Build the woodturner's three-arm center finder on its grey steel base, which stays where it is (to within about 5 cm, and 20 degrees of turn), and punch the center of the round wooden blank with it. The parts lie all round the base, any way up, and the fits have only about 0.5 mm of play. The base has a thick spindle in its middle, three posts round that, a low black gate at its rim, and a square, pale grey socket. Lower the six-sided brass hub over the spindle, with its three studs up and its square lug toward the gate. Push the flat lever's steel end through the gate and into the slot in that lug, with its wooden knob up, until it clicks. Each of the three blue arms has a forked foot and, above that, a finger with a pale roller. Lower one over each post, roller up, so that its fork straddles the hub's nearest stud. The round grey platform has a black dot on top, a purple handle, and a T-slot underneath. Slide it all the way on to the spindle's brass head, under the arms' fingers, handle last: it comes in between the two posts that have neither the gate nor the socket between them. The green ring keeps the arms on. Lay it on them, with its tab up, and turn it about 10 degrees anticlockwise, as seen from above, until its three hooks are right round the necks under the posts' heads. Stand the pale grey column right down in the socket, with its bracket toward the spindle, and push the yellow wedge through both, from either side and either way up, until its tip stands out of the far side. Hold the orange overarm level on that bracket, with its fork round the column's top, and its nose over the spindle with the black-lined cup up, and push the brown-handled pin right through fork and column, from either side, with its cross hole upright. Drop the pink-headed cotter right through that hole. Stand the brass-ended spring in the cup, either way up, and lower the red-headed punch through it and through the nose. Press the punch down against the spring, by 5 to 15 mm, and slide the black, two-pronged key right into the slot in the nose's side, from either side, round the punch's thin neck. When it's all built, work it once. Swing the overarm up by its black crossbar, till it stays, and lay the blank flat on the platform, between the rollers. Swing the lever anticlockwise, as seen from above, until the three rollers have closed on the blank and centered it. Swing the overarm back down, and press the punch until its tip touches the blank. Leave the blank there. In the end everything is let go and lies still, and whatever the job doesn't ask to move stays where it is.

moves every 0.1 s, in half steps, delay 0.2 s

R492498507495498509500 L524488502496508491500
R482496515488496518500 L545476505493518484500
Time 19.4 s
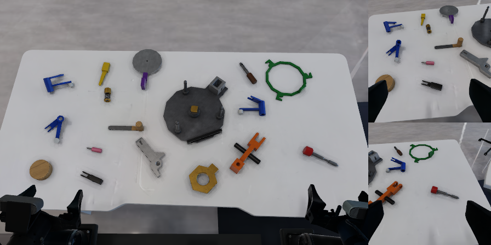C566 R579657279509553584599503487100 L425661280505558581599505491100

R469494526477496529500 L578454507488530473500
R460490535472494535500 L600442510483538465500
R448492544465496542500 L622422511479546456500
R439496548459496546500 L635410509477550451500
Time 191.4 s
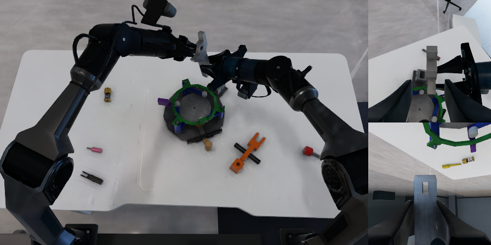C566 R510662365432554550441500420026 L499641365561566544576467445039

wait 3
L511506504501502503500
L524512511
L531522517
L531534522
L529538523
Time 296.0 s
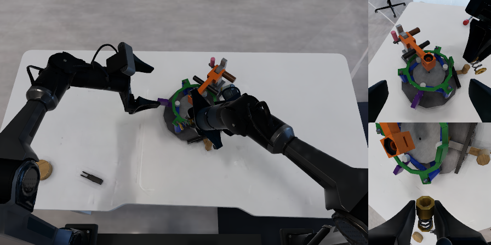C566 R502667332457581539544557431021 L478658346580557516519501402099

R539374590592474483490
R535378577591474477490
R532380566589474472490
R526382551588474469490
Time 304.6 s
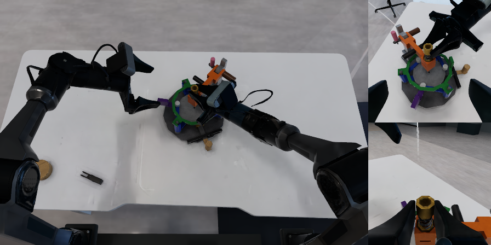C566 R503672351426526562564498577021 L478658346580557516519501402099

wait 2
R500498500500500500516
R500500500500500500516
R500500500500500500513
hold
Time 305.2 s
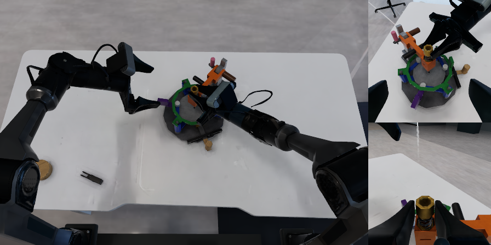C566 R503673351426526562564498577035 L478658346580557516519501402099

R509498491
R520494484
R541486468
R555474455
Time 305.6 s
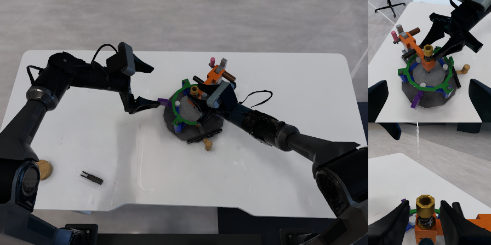C566 R503673350426527562564499577036 L478658346580557516519501402099

R583488482505510487500
R601504512508520470500
R625530542506532448500
R643548556503538433500
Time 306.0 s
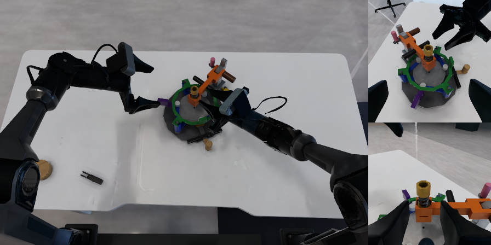C566 R514671347431530565567493574036 L478658346580557516519501402099

R657558551493538425500
R663554545487536424500
R667548524477530426500
R668546506470526426500
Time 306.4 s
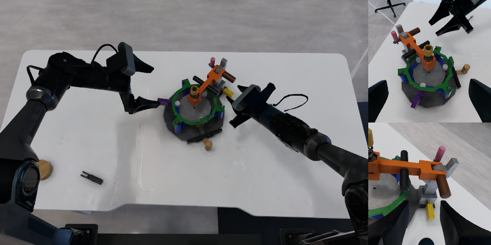C566 R538681354462554575572466561036 L478658346580557516519501402099

R662542480460522432500
R612524475469512453500
R609526460459508454500
R609524435447506459500
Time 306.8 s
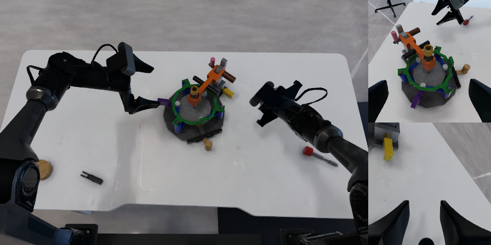C566 R563689353495576565563451561036 L478658346580557516519501402099

R623524410433502456500
R602520390424496467500
R580510380422492480500
R553500388431490492500
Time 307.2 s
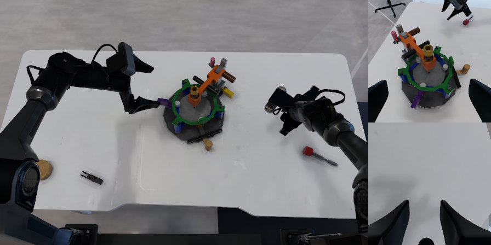C566 R580694341515592537553461575036 L478658346580557516519501402099

R536494394436488499500
R522498416450488504500
R516502431459490507500
R513516457476494505500
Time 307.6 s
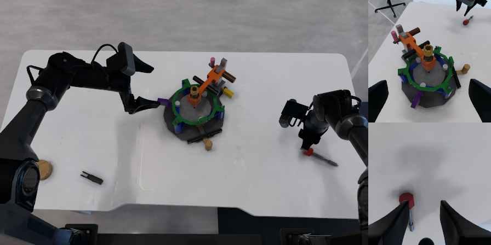C566 R587694324517598504547488588036 L478658346580557516519501402099

R510528478489498503500
R507526488495500502500
R505520491
R504512497
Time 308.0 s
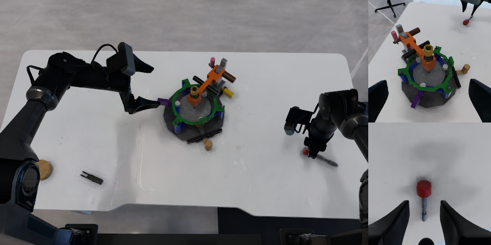C566 R588696319515599494545498590036 L478658346580557516519501402099

R505510498
R505508498
R504506497
R501504498
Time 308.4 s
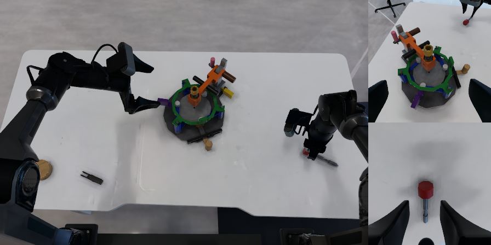C566 R589696319515599494545499589036 L478658346580557516519501402099

hold
hold
hold
hold
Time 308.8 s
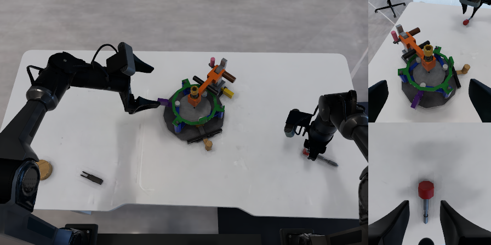C566 R589697318515599494545499589036 L478658346580557516519501402099

R503516499498500499516
R505530498498502499516
R508544498498502499508
R508550498
R510546499
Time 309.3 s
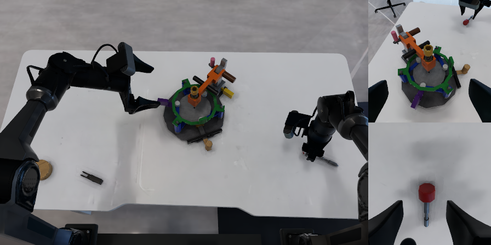C566 R589701318514599492545501589051 L478658346580557516519501402099

R509540500
R509530500
R508524502
R506516501
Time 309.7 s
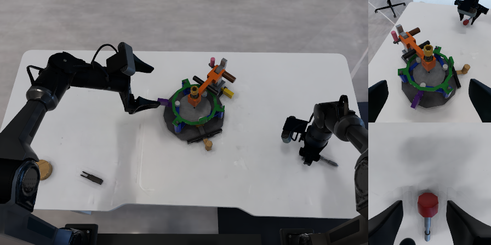C566 R590709317513599492545501589052 L478658346580557516519501402099

R506510501
R506504501
R504502500
R504500500
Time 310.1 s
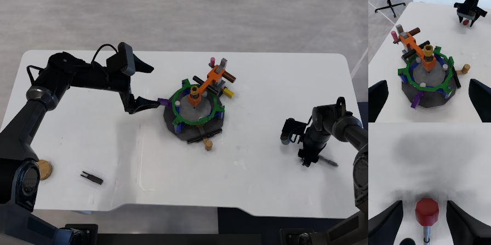C566 R590711318514599492545501589052 L478658346580557516519501402099

R504500500
R504500500
hold
hold
hold
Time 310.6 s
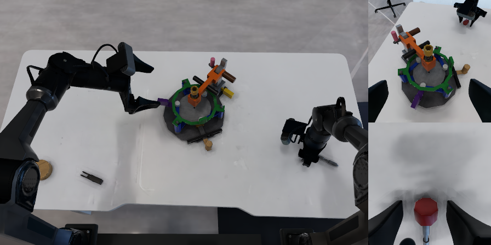C566 R590711318514599492545500589052 L478658346580557516519501402099

hold
R500500500500500500460
R500500500500500500460
R500500500500500500463
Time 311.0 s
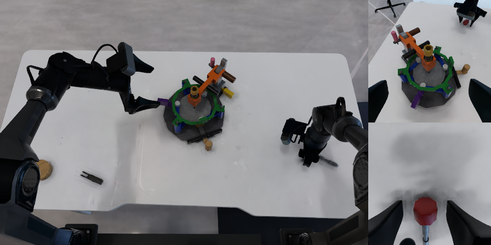C566 R591711318515599493545500589037 L478658346580557516519501402099

R500500500500500500476
R500500500500500500475
R500500500500500500476
hold
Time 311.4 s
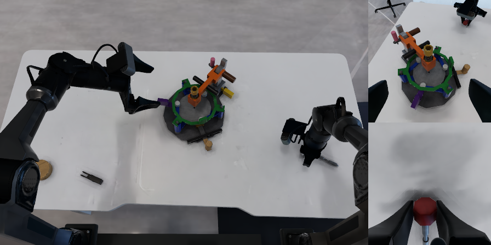C566 R591711318515599493545500589026 L478658346580557516519501402099

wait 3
R500478500
R500456500
R505434528515504494490
R508418555528510486490
R504414596551516483490
R499412625568522481490
R482406643578520486490
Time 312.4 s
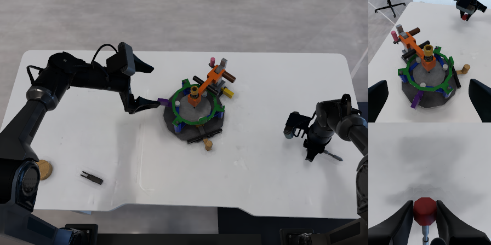C566 R592702324520598502550488586026 L478658346580557516519501402099

R466396655587518496490
R445386648587512507490
R429380637585508515490
R410376621579502526490
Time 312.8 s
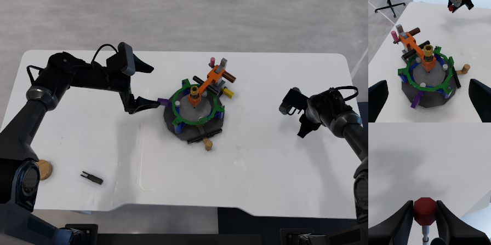C566 R589690346528588538557452567026 L478658346580557516519501402099

R396372609576496533490
R383370591569490541490
R373368576564484545490
R361368556557478550490
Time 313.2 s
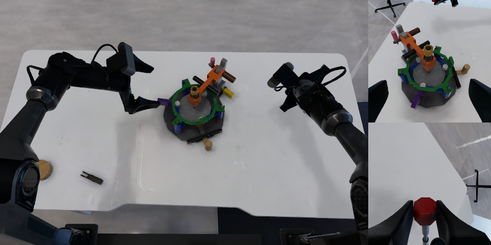C566 R575675363517570569566440545026 L478658346580557516519501402099

R353370542551474553490
R347374520541470555490
R344376505535466556490
R342382483526462556490
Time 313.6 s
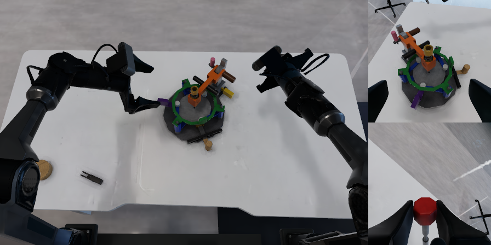C566 R553660371491551585577449538026 L478658346580557516519501402099

R341388469518460558490
R343396449507456557490
R345402437501452556490
R354416421493450549490
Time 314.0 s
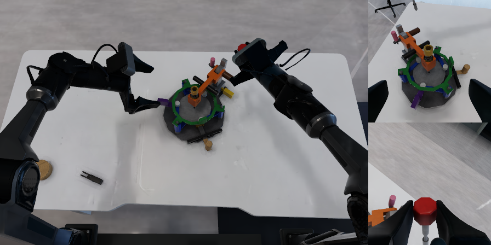C566 R528648368461537585581470550026 L478658346580557516519501402099

R361426409490450543490
R395450421489462533490
R424468435491470525490
R460486462498484515490
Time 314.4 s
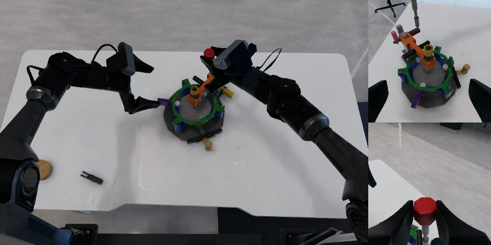C566 R506642356433531568570492571026 L478658346580557516519501402099

R482502479501492510490
R491504491504498505490
R496502495504498505490
R495494497505498503490
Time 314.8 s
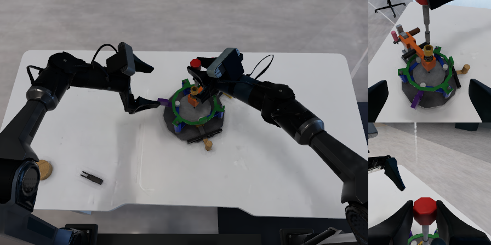C566 R502644352428529563565498576026 L478658346580557516519501402099

R493490496505498503490
R493484496
R492484498
R494484499
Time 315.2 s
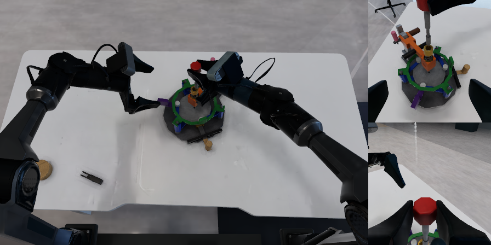C566 R502645352428529563565497576026 L478658346580557516519501402099

R495484497
R495486497
R495486497
R495488497
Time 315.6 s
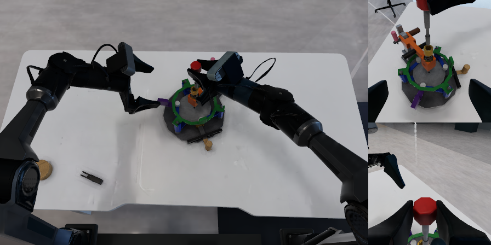C566 R502645352428528563565497576026 L478658346580557516519501402099

R497490498
R500490500
R500492500
R500494500
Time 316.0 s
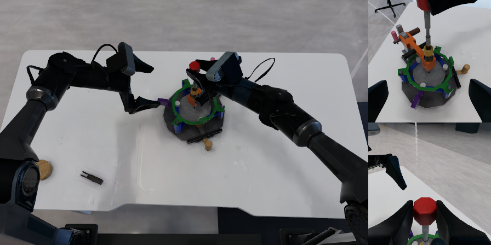C566 R501644352427528563565497576026 L478658346580557516519501402099

R502496501
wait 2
R503500499499500502508
R503504499
R501508498
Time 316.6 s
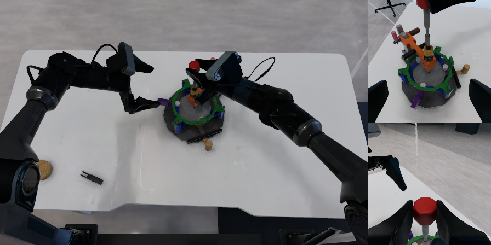C566 R501644352427527563565497576026 L478658346580557516519501402099

R501514498
R503518499
R503522499
R501526498
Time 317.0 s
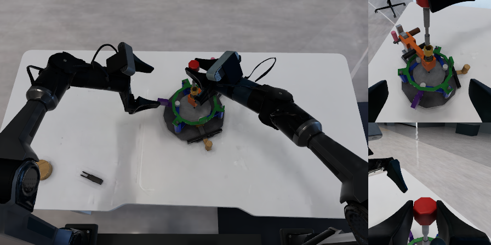C566 R501644351427526563564497576026 L478658346580557516519501402099

R503528499
R503532499
R502536501
R502536501
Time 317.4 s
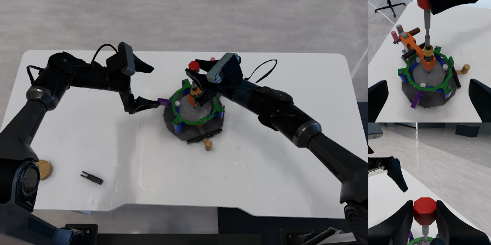C566 R501644351426525563564497576026 L478658346580557516519501402099

R501538503
R502540501
R502540501
R502540501
